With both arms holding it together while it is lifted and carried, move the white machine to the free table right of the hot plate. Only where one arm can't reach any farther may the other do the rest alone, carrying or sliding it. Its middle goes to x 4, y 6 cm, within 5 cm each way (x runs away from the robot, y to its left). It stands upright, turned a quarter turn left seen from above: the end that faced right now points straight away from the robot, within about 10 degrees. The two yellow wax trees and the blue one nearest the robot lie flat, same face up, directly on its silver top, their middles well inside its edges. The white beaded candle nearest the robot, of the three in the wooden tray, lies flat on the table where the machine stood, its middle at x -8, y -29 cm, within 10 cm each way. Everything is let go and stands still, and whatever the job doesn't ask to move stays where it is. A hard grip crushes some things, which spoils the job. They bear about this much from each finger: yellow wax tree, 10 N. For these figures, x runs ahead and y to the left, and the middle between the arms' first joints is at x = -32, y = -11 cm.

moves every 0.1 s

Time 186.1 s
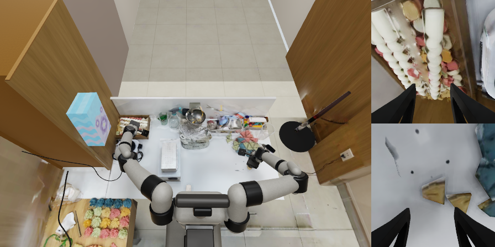C560 R605819362499600498547502588050e610704305 L404810425479589541465532412039e432718332

R503508502
R502506504
R502505504
R503505503
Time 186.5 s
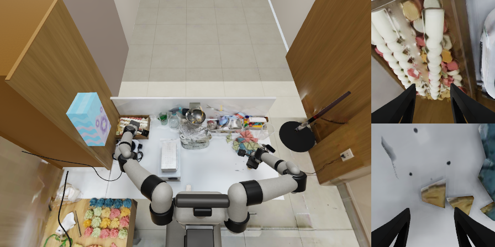C560 R606822362499600498547502588050e609706307 L404810425479589541465532412039e432718332

R503506503
R503506503
R503503503
R502501503
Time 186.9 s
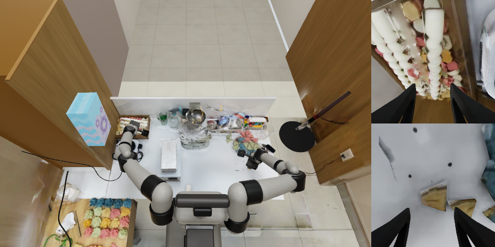C560 R606824362499600498547503588050e609707307 L404810425479589541465532412039e432718332

R503500503
R503500503
R502500502
hold
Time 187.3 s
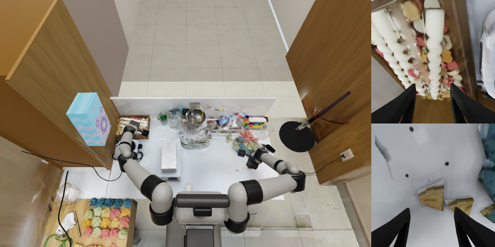C560 R606824363499600499547501588050e609707307 L404810425479589541465532412039e432719333

hold
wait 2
L500508502497499502500
L499516503494498503500
L499526505495499502500
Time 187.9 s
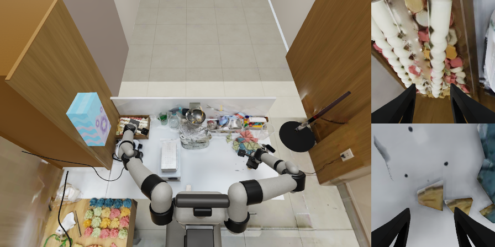C560 R606824363499600499547501588050e609707307 L403811428476589539466530411039e436721335

L502532505497501500500
L501528499
L499524496497500500500
L496519498
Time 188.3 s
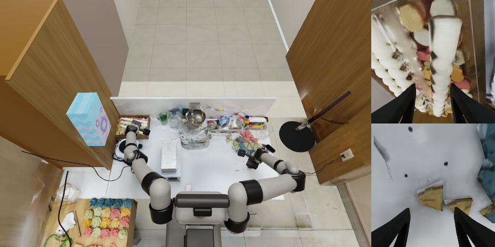C560 R606824363499600499547501588050e609707307 L404819431478590538466530411039e438731338

L495514499498500502489
L495513495497500502489
L498509496498500501494
L503505500
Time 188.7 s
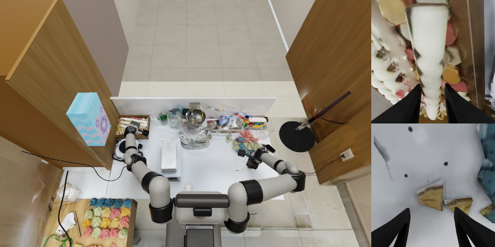C560 R606824363499600499547501588050e609707307 L401822430476590537467528410027e436737336

L503503501499501500487
L500502499499500500487
L500504497498500501493
L500503497498500501494
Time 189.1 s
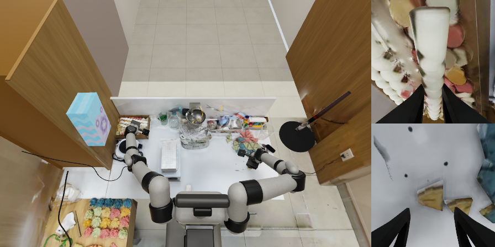C560 R606824363499600499547501588050e609707307 L402821431477590538467529410020e437738336

L500504497498500501494
L499503498499500501494
L500501496499500500504
L501497496
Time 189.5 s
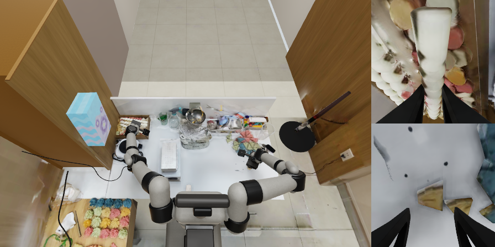C560 R606824363499600499547501588050e609707307 L403821431476590537466528410019e437737336

L502485495
L502475495
L500459496
L500449499503499501500
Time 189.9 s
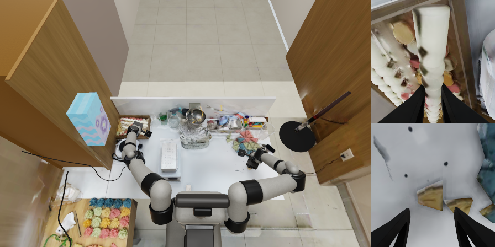C560 R606824363499600499547501588050e609707307 L407817425478592533465525409018e436726336

L496457505504499501500e481471486
L494474507504499501500e489488493
L493493502
L494500498
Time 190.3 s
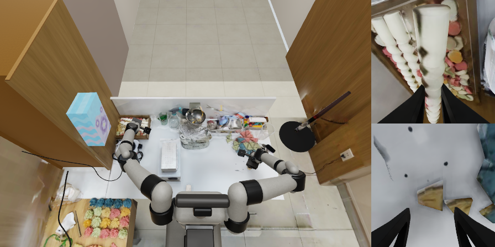C560 R606824363499600499547501588050e609707307 L407808427478590537466528410018e432719333

L496497500
L497495502
L496496501
L498498501
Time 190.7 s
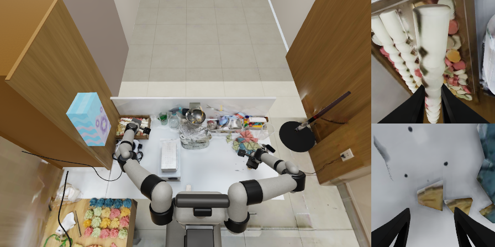C560 R606824363499600499547501588050e609707307 L407809427477590536466527410018e431719332

L499498501
hold
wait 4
L515486492500501500500
L530473483500503500500
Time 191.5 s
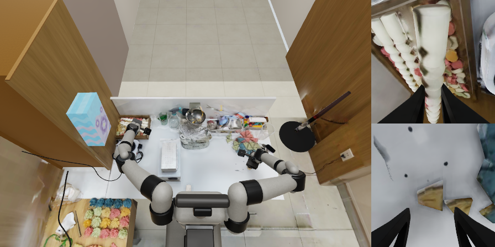C560 R606824363499600499547501588050e609707307 L410807424477590536464527411018e429716330

L539463480500504499500
L533459482501502500500
L532464479500502500500
L535468477500503499500
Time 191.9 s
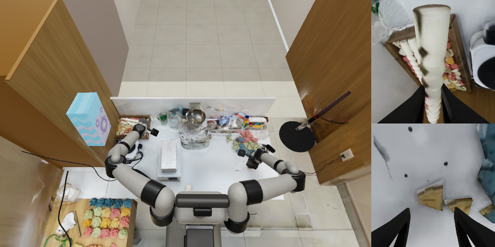C560 R606824363499600499547501588050e609707307 L423794418478590538461528412018e424703322

L533475479
L529480482500502500500
L525486483
L527489481499504499500
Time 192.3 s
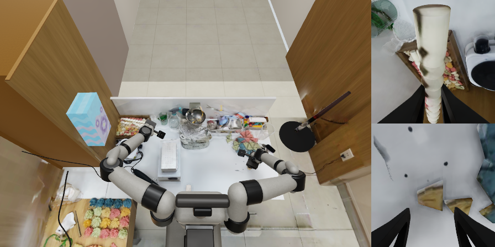C560 R606824363499600499547501588050e609707307 L436785410480590540457528414018e423695316

L529490481499507499500
L527492481499507500500
L528494481499508500500
L529495481499509500500
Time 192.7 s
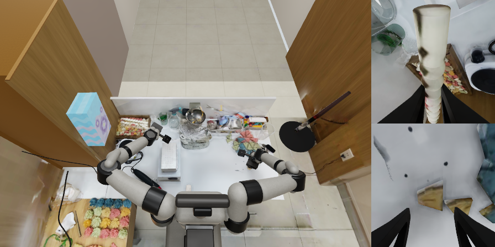C560 R606824363499600499547501588050e609707307 L449781402485590541448528419018e423691312

L528497481500509500500
L529498481500509500500
L530500480500509500500
L531500481500509500500
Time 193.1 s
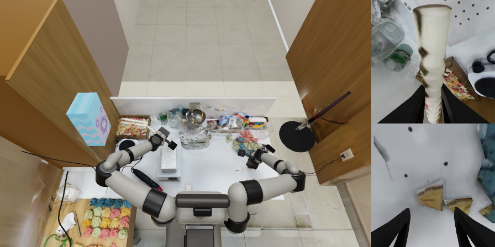C560 R606824363499600499547501588050e609707307 L460781394490590542438527426018e423688310

L532500480500509500500
L533500480500509500500
L533500480500509500500
L533501481500509500500
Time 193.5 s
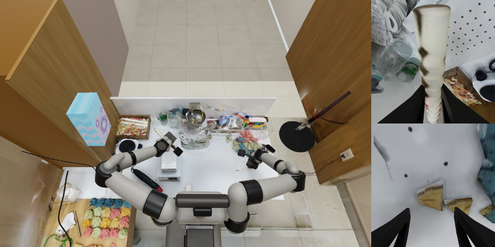C560 R606824363499600499547501588050e609707307 L471781386494590543431527433018e423687309

L535501480500510500500e501502503
L535501479499511500500e501503504
L533503478498510500500
L534503478499509500500
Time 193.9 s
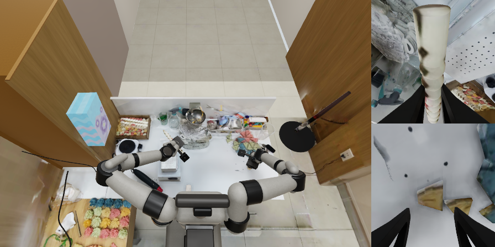C560 R606824363499600499547501588050e609707307 L483780379500590544423528443018e424687311

L535504476499510500500
L535504477499510500500
L533504480499510500500
L532506479499510500500
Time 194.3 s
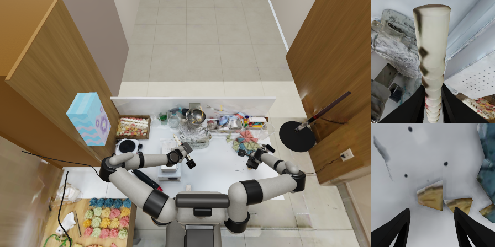C560 R606824363499600499547501588050e609707307 L496781371506590544416528453018e427688315

L533509479499510500500
L533511478499509500500
L532511480499509500500
L532516478498507501500e521508524
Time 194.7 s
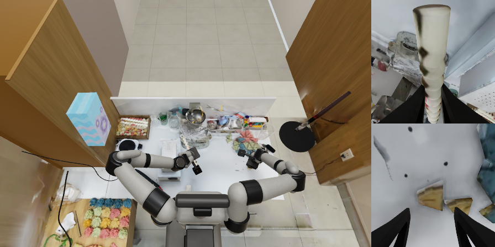C560 R606824363499600499547501588050e609707307 L506783366510589544412529462018e431690320

L532518480499505501500e525511528
L532518479498505500500
L529521480498505500500
L528524482498505501500
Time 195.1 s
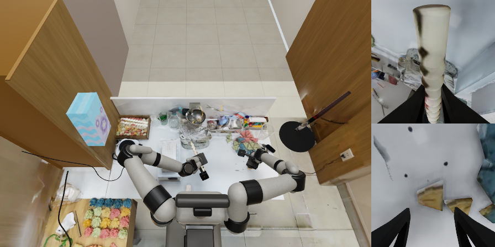C560 R606824363499600499547501588050e609707307 L518790359513590543410528467018e441695331

L529524481498505500500
L530524481499505500500
L529526481499504500500
L529525481498505500500
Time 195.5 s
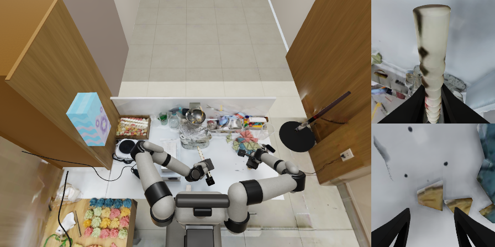C560 R606824363499600499547501588050e609707307 L529799354515590542408528472018e451705339

L530524481498505500500
L529525482499504500500
L530525480499505500500
L530524479498505500500
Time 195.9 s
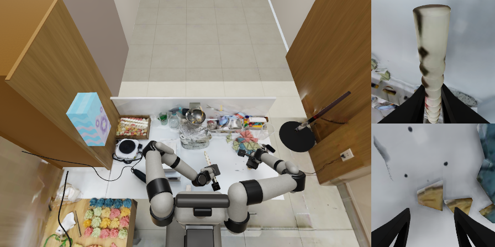C560 R606824363499600499547501588050e609707307 L539808349516590541407528476018e462715343

L530524481498505500500
L528523482499504500500
L525527483499504500500
L523528485499503500500
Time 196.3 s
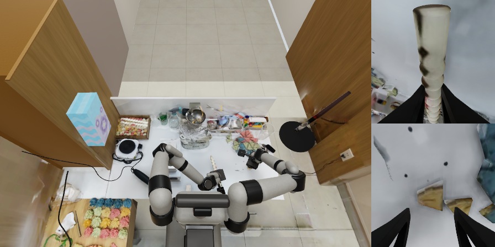C560 R606824363499600499547501588050e609707307 L548818344517590540406527480018e471724343

L517522488498503500500
L513519489
L509518494
L507518494
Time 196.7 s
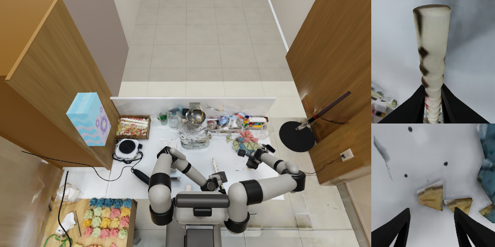C560 R606824363499600499547501588050e609707307 L551825343517590540406527480018e475731343

L507514493
L508511493
L506509494e500514496
L505508494e498514496
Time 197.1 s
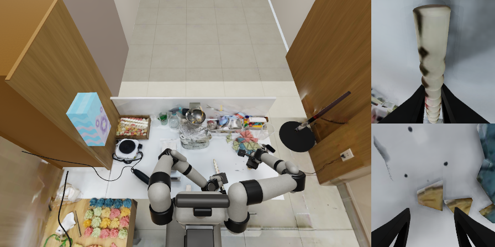C560 R606824363499600499547501588050e609707307 L553829342519590540406528482018e476735341

L503508494
L501506498
L501506498
L501507498
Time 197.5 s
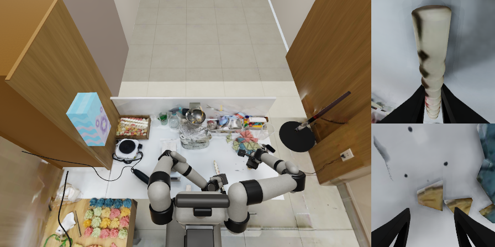C560 R606824363499600499547501588050e609707307 L553831342519590539406528482018e476737341

L502507497
L501506496
L500505495e497508497
L499505495e497507498
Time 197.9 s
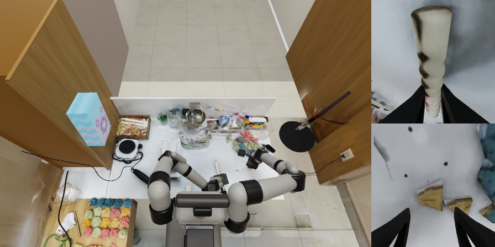C560 R606824363499600499547501588050e609707307 L554831342520589540406529483018e476739340

L497506495
L498505495
L497505495
L498504495
L498504495
L497504495498499501517
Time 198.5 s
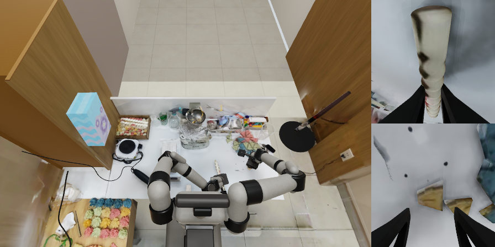C560 R606824363499600499547501588050e609707307 L554832342520589540406529483020e476739340

L497503495498499501517
L497497494499500501512
L498491494
L493474490
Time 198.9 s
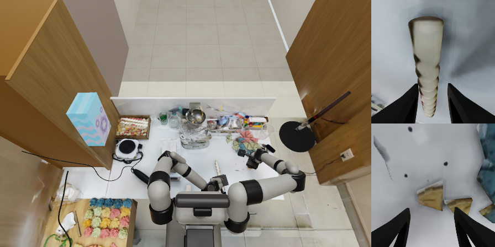C560 R606824363499600499547501588050e609707307 L553830339519590538406527482033e474738341

L487459490500499500500
L476457501499494500500e473472506
L466463516498489500500e462474502
L461464525498487499500
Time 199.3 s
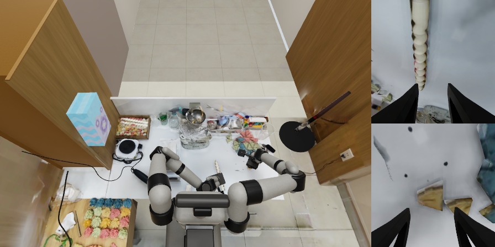C560 R606824363499600499547501588050e609707307 L543815339516592536408527473033e464728342

L460464526498487499500
L461464523497487499500
L461465523496487499500
L460465523496487499500
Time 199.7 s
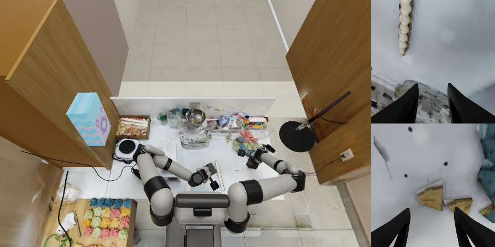C560 R606824363499600499547501588050e609707307 L531803346512593533413526458033e449717339

L460464523497487500500
L460465522497487500500
L461464521497488499500
L475478514499492500500
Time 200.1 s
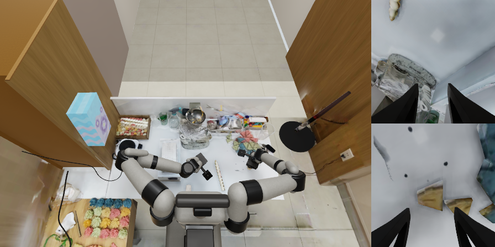C560 R606824363499600499547501588050e609707307 L514789355507595530423524441033e433706329

L489491507500497500500e495489493
L502498500
L503497501
L502498501
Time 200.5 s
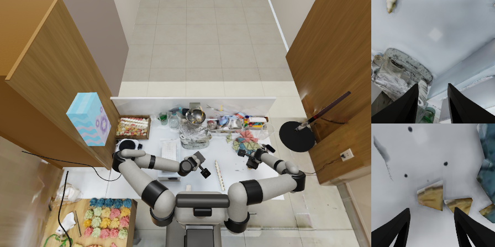C560 R606824363499600499547501588050e609707307 L513787356507595529424524440033e431703327

L502498501
L502498501
L502499500
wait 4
R500504499500499499500 L488492505499496500500
R500509498500498499500 L477483509498493500500
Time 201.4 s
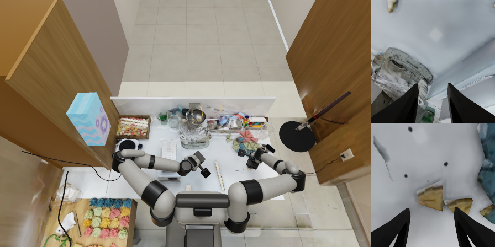C560 R606825363500600499546501589050e609707308 L511786356507596529425524439033e430702326

R500511497 L471480513498491500500
R500514498 L468482512497490500500
R500515500 L467484509496490500500e486477472
R499515500 L468484509497491500500e490476474
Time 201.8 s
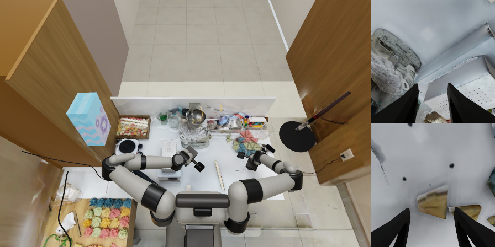C560 R606830362500600499546501589050e609711309 L500779360504597525433521429033e423696316

R498512501 L468484510498489499500
R499510502 L464487510497486499500
R500508502 L467490508497486499500
R500505502 L467492505497487499500
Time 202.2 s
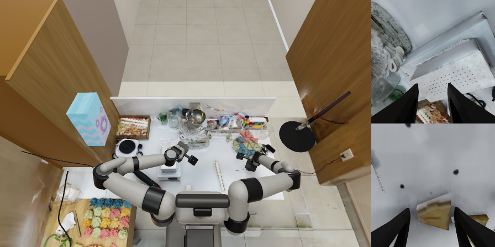C560 R606834361500600499546501589050e608713311 L488774363502598522446520418033e420690307

R500504502 L463493503496486499500e496484475
R500503502 L464494503496486499500e498483476
R500502502 L464493506498487499500
R500502502 L464494504497487499500
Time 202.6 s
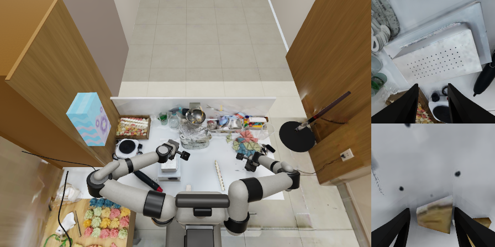C560 R606835361500600498546501589050e608714311 L477773364500598517459516410033e418686300

R500501502 L463496503497486499500
R500501502501499500482 L463494504497486499500
R500500502501499500482 L463494502496486498500
R500500502501499500490 L464495502496487498500
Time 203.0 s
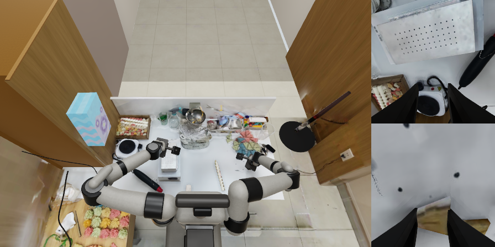C560 R606835362500600499545501589032e608714311 L461771366499599513479512403033e416685292

L464496502497487499500
L463495502496486499500e501495488
L465495501496486499500
R500499499 L464494502497487499500
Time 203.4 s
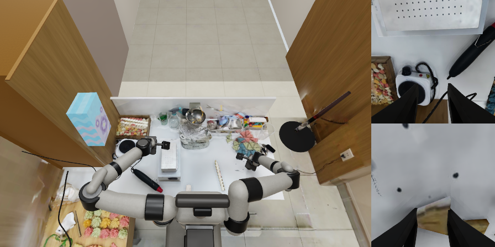C560 R606835362500600500545500589032e608714311 L447770367498600508497508400033e416683288

R500497499 L465495501496487498500
R500496499 L465495503497487498500
R499493498 L467496501497487498500
R501491498 L471498499496488498500
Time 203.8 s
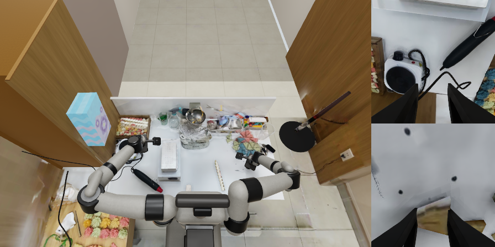C560 R605834363500600501544500590032e608714311 L435768368499600503514504401033e416683286

R503491496 L473497500497490499500
R503493494 L478498500498492499500
R502495495 L486499499498494499500
R501492496 L493499499498496499500
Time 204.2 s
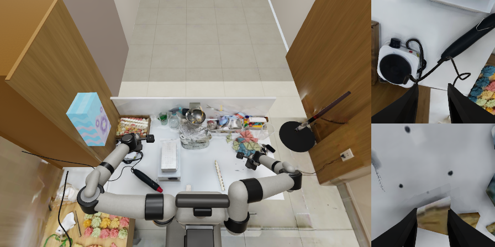C560 R606831363500600502544499590032e609712310 L428767368499600501523501403033e416683286

R500490496 L498499499
R501489496
R503491495
R502493493
